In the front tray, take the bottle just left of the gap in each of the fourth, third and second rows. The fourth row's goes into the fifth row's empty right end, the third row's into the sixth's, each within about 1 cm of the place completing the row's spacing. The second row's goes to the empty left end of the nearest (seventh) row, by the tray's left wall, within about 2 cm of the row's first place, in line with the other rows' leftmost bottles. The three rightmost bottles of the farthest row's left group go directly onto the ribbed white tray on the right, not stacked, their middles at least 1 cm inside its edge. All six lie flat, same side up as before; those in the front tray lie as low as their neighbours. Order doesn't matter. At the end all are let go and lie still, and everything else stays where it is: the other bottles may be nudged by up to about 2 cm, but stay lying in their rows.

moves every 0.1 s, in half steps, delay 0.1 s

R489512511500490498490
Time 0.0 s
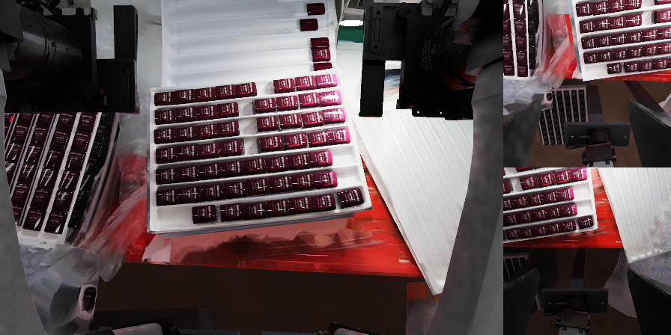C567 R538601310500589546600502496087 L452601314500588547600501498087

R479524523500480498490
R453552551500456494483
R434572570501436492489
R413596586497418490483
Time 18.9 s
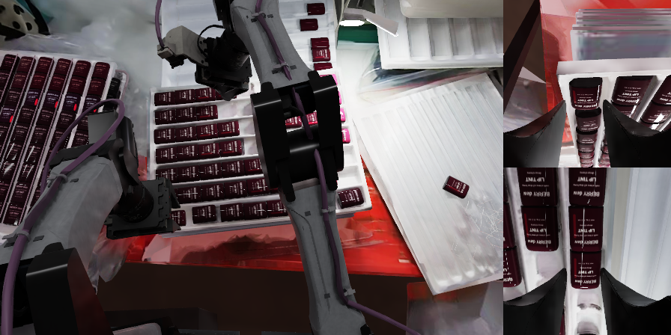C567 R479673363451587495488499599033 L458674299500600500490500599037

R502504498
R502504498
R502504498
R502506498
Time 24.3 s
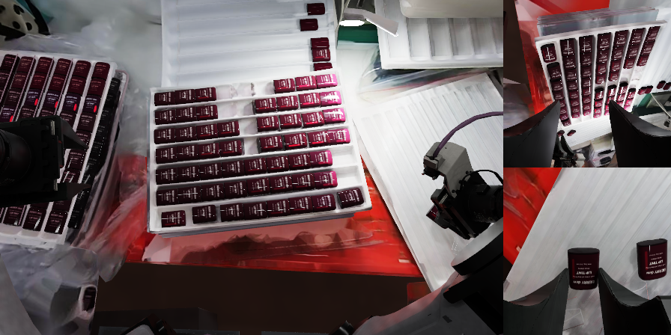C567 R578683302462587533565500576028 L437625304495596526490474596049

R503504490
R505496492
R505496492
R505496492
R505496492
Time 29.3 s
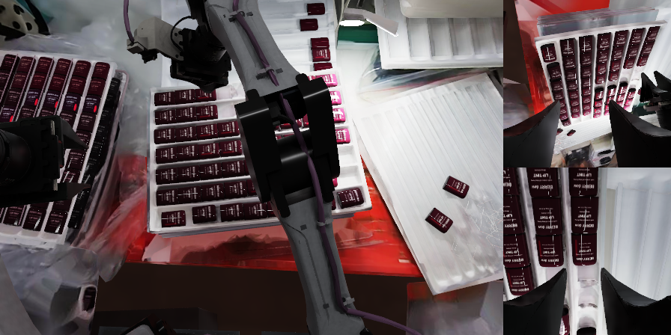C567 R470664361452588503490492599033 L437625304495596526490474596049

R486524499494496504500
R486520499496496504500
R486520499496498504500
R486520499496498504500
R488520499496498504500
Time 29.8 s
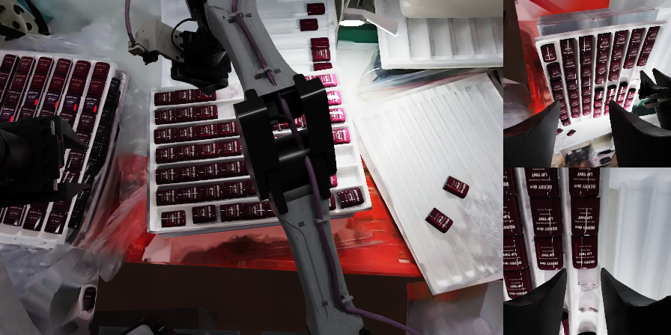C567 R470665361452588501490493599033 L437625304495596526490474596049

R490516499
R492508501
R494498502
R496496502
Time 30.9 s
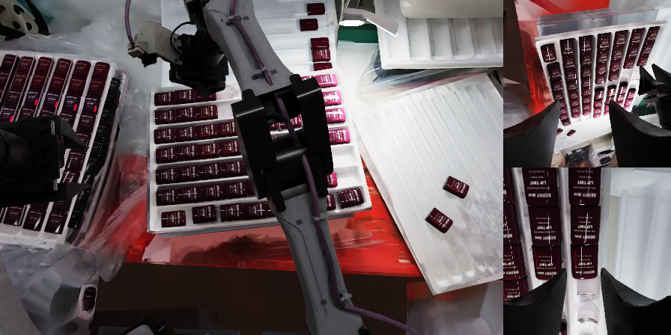C567 R468668362450587500489494599033 L437625304495596526490474596049

R504522498
R504526498496500496500
R504526498
R504528498494500496500
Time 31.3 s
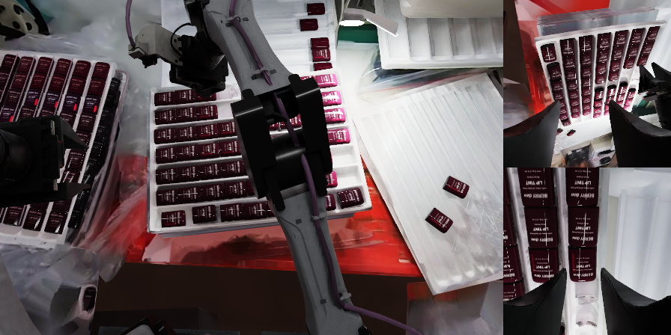C567 R468669362450587500489494599033 L437625304495596526490474596049

R504528498494500496500
R504522498
R504514496
R504506496
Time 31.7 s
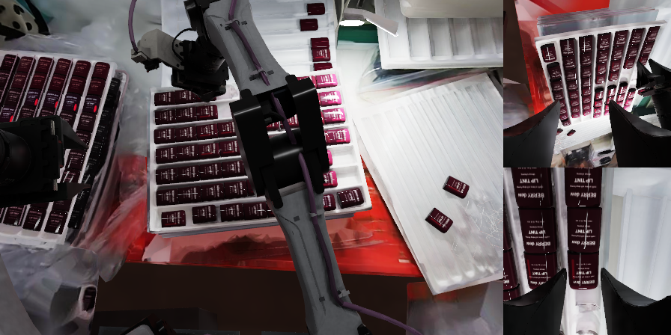C567 R468673362451587498489496599033 L437625304495596526490474596049

R504506496
R504508496
R504508496
R504508496
R504506496
R504506496
R504506498
R504506498
R504506498
R504506498
R504506498
R504506498
R504506498
R504506498
R502504500498500498488
R500502500498500498488
R498500506502500500493
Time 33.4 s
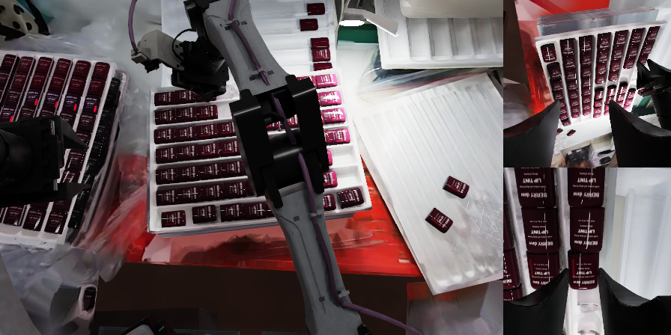C567 R468673361451587497488497599028 L437625304495596526490473596049

R499500508502500500494
R500500504502500500494
R499500508502502500504
hold
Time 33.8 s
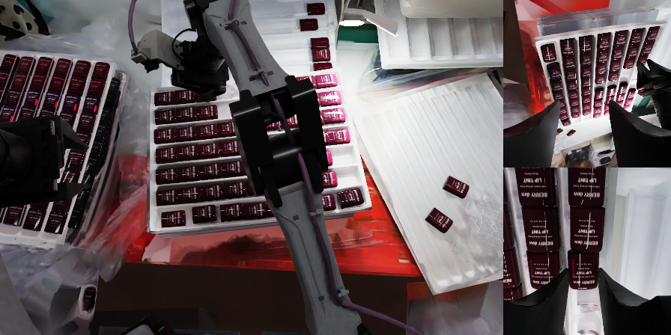C567 R468673361451587497488497599028 L437625304495596526490473596049

R500500504
R500500504
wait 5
R498482504506500502500
R498462506508500503500
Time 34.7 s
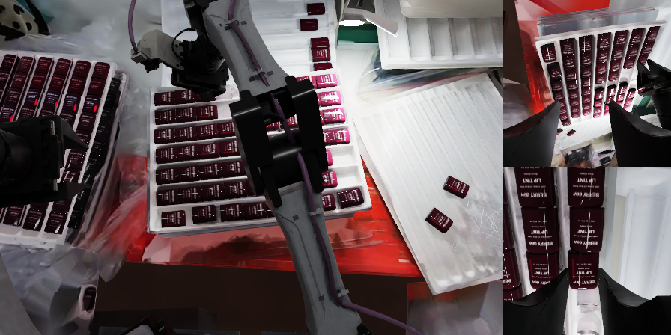C567 R468673362451587497488497599028 L437625304495596526490474596049

R498436506512500505500
R496408506516500507500
R506390500520502507500
R516372495525504508500
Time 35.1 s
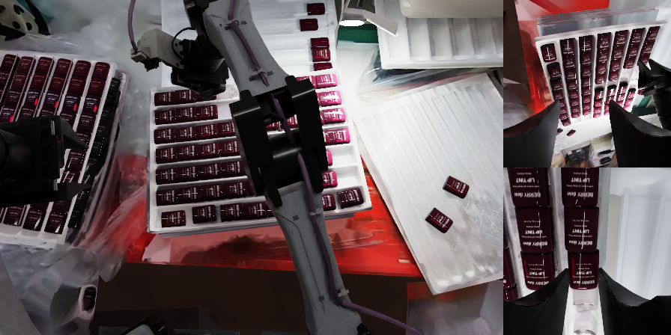C567 R468672363452587499489495599028 L437625304495596526490474596049

R550380471521510511500
R581400449515514509500
R619428422505522508500
R641444413502526506500
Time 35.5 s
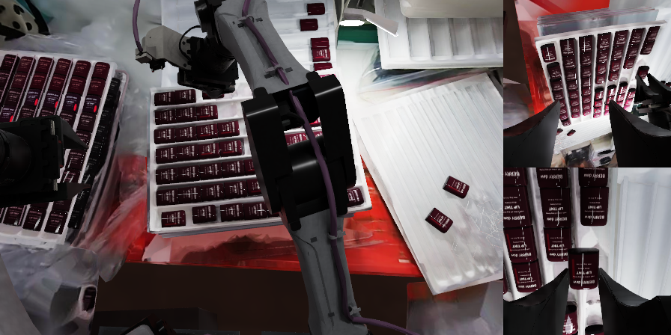C567 R476664357451587507493489599028 L437625304495596526490474596049

R646452406502526506500
R642452409505526508500
R643456418507524508500
R643460424509522507500
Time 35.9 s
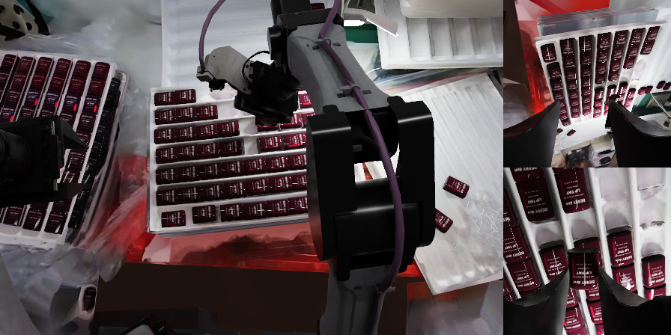C567 R502663341454588511511494599028 L437625304495596526490473596049

R644466432509520507500
R644470434509518507500
R644476440509516507500
R645480446510514505500
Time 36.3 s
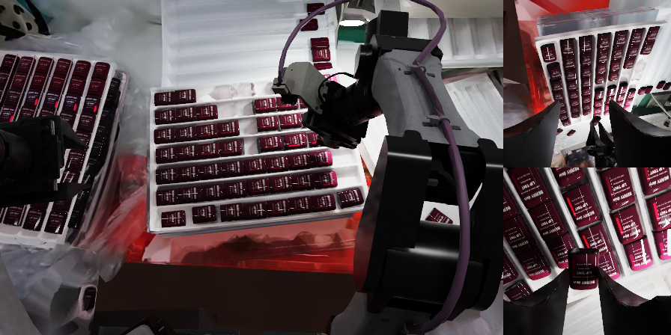C567 R530663331456588516529497596028 L437625304495596526490473596049

R641496453510514505500
R637514455510514503500
R629536457508514505500
R626546458506514506500
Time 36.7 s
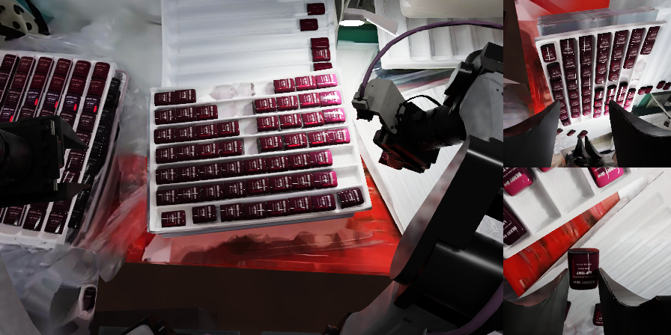C567 R556666322459588522543497590028 L437625304495596526490473596049

R596548474508508503500
R572546491512504499500
R538538506512498497500
R514530507510496499500
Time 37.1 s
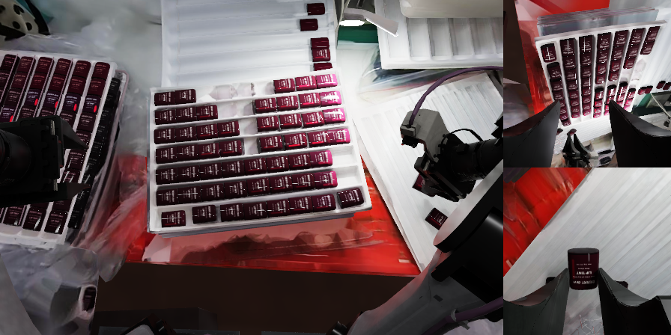C567 R572679315458588523550500587028 L437625304495596526490473596049

R504522504508498501500
R500516498508498501500
R495506492506500504500
R493498492
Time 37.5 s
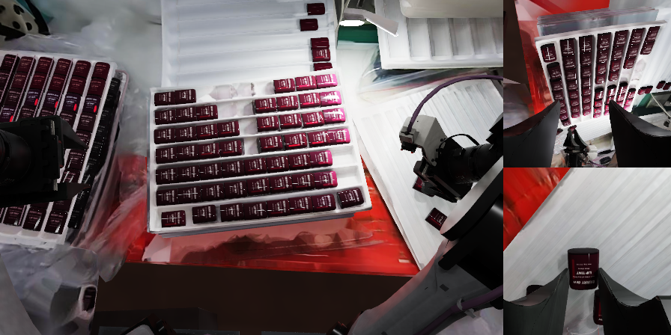C567 R574685317459588525549498587028 L437625304495596526490473596049

R494492494506500504500
R496490496506500502500
R494490496506500504500
R494490496506500504500
R494490496
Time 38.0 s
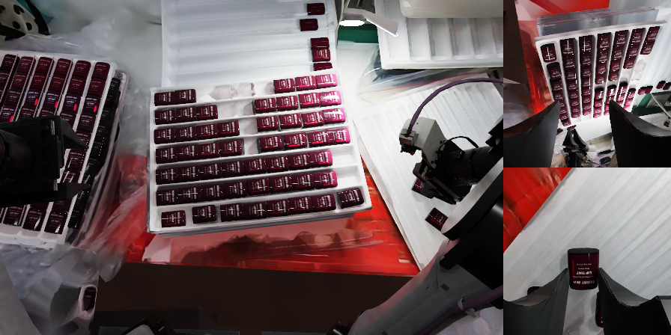C567 R574685317459588525549498587028 L437625304495596526490473596049

R494490496
R496492496
R498492500
R500492502
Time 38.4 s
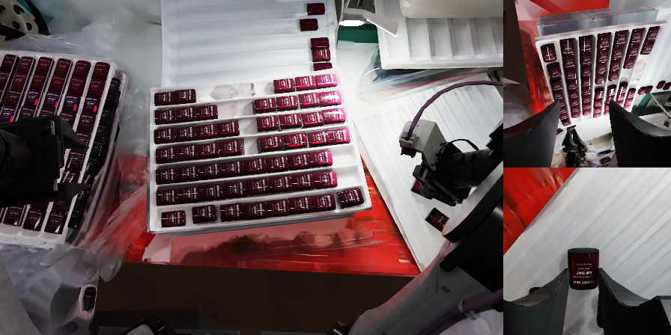C567 R573685316458587526548497588028 L437625304495596526490473596049

R500492502
R500492504
R502492504
R502492504
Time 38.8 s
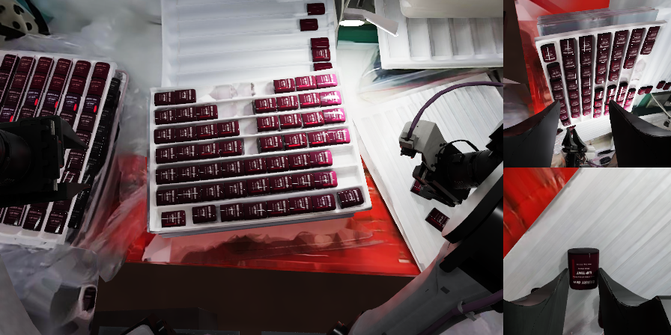C567 R573685316458587526548497587028 L437625304495596526490473596049

R502492504
R502494504
R502496504
R502498502
hold
